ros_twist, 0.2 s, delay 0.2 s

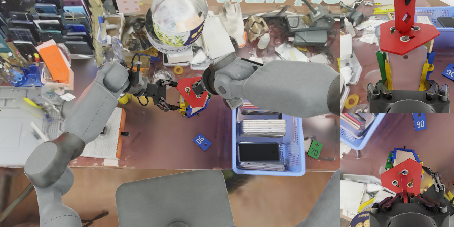R 508 -134 221, 32 16 -93, -45 89 0, 10. L 516 -93 70, -18 -79 -59, -98 22 0, 79. Camera 177 11 1228, 24 -4 -97, -18 -98 0

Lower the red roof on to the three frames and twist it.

right_twist: {linear: {x: 0.000, y: -0.001, z: 0.000}, angular: {x: 0.01, y: 0.00, z: -0.44}}
right_gripper: {position: 0.000}
left_twist: {linear: {x: 0.000, y: 0.000, z: 0.000}, angular: {x: 0.00, y: 0.00, z: 0.00}}
left_gripper: {position: 0.038}
